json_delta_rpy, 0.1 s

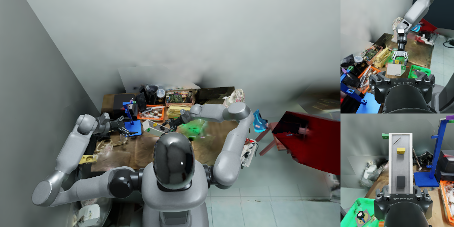R 420 65 179, -20 86 -47, 98 17 -9, 65. L 367 214 389, 26 -71 -65, -94 -34 1, 92. Camera -193 9 1502, 49 -1 -87, -6 -100 -2

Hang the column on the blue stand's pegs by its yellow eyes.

{"right": {"position": {"x": -3.9, "y": 9.7, "z": 8.9}, "rotation": {"roll": 3.4, "pitch": 0.2, "yaw": 1.4}, "grip": 0.24}, "left": {"grip": 0.91}}
